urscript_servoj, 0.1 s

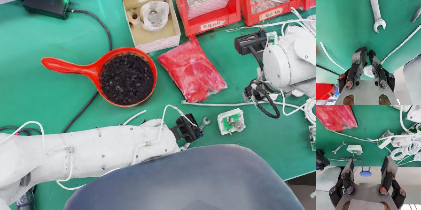R joints -31 -14 21 -120 -9 45 78, 297 -313 138, 0 0 -100, 1 -100 0, 83. L joints 12 -87 26 -92 16 18 -63, 237 -28 15, 1 0 -100, -98 -20 -1, 5. Camera 176 -13 1042, 18 -5 -98, -29 -96 0
servoj([-0.5438, -0.2438, 0.3736, -2.1006, -0.1653, 0.7777, 1.3590]) # right
rq_move(79) # right
servoj([0.2169, -1.5202, 0.4466, -1.6011, 0.2778, 0.3085, -1.1006]) # left
rq_move(244) # left

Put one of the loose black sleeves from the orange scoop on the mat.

rq_move(77) # right
servoj([0.2189, -1.5237, 0.4488, -1.5995, 0.2809, 0.3075, -1.0980]) # left
rq_move(255) # left
